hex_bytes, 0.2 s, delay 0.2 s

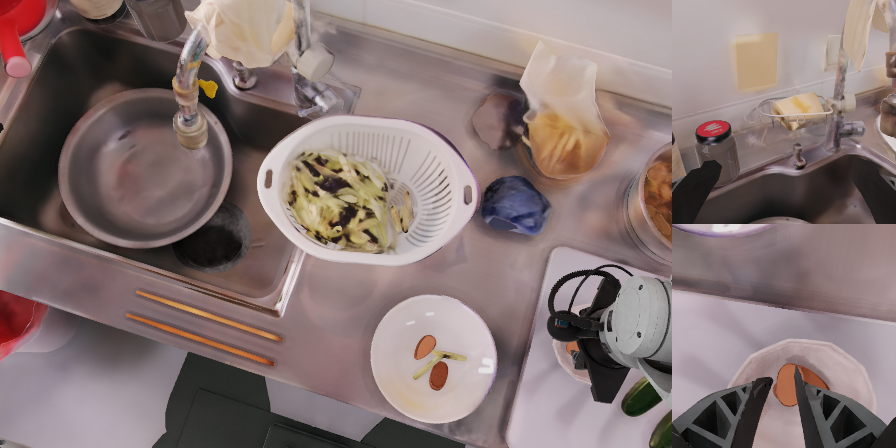R 325 827 71, 0 100 0, 19 0 98, 20. L -440 656 344, 72 26 64, 66 1 -75, 82. Camera 937, 0 96 28, 100 0 0

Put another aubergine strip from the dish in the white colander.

9F680E87A7BA82E82BC57800800800800800800000
